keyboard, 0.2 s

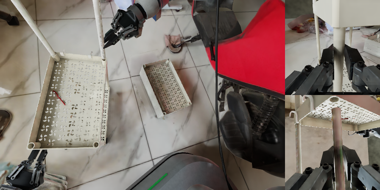R -53 363 291, -68 38 -62, 68 1 -74, 13. L -225 508 -11, 26 0 97, 97 -1 -26, 14. Camera 772, 18 93 33, 98 -19 0

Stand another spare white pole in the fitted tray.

R> f3 w1 x13 L> x14
